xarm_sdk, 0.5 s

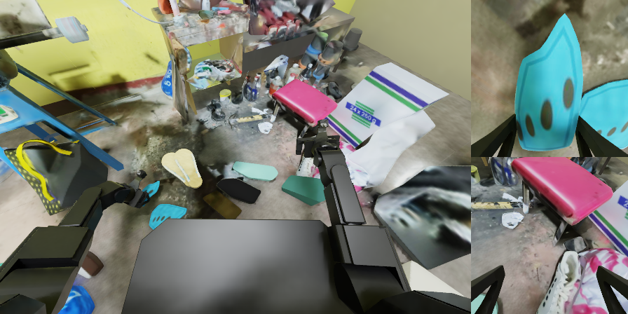R 605 -279 263, 84 -10 -53, -2 -99 17, 99. L 418 444 70, 16 -7 -99, -39 -92 0, 59. Base. Camera 218 25 777, 51 0 -86, 1 -100 0
right.set_servo_cartesian([604.6, -279.2, 262.6, 162.4, -56.5, 14.0])
right.set_gripper_position(844)
left.set_servo_cartesian([417.5, 443.9, 70.0, 180.0, -9.9, -22.7])
left.set_gripper_position(501)
base.move(0.0, 0.0, 0.0)

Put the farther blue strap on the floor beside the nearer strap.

right.set_servo_cartesian([604.6, -279.2, 262.5, 162.4, -56.5, 13.9])
left.set_servo_cartesian([419.4, 450.3, 74.6, 180.4, -10.1, -22.8])
left.set_gripper_position(343)
base.move(-0.2, 0.0, 0.0)
